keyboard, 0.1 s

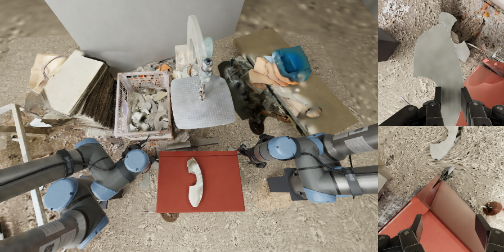R 310 801 149, -6 100 7, 74 9 -67, 65. L -216 821 99, -17 98 4, 76 11 64, 25. Camera 1144, 2 93 38, 100 -2 0

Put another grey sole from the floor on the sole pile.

R> d12 f22 w13 k1 e5 x1 L> d22 r12 s5 e3 j1 x25
